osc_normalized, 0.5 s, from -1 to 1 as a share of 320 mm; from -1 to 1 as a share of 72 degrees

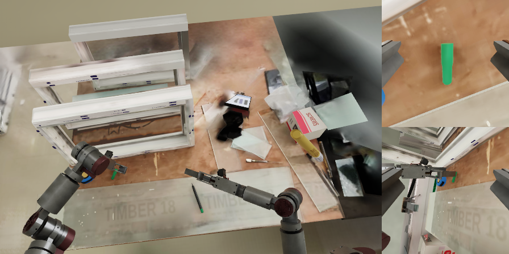R 448 -56 204, 53 78 -33, 10 -44 -89, 81. L 572 272 32, 20 -7 -98, -40 -92 -2, 80. Camera 68 -41 1226, 49 -3 -87, -11 -99 -2

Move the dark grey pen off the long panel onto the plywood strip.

[0.000, 0.000, 0.000, 0.000, 0.000, 0.000, -1.00, -0.133, 0.045, 0.258, -0.012, -0.018, 0.159, -0.99]
